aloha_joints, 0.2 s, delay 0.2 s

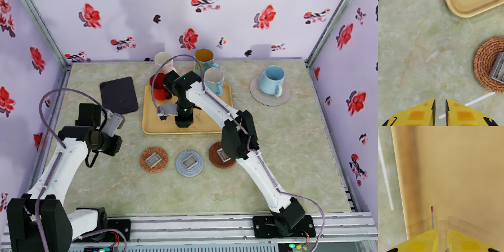R joints 38 154 150 -84 -6 -52, 393 28 36, -5 10 -99, 100 0 -5, 9. L joints -3 69 49 -46 10 18, 267 261 117, 37 -19 -91, -40 -92 3, 9. Camera -158 16 955, 51 -1 -86, -2 -100 0
[-0.049, 1.205, 0.847, -0.808, 0.177, 0.316, 0.10, 0.669, 2.695, 2.614, -1.462, -0.107, -0.904, 0.10]

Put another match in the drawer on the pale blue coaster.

[-0.049, 1.205, 0.847, -0.808, 0.177, 0.316, 0.09, 0.665, 2.740, 2.646, -1.506, -0.127, -0.917, 0.09]
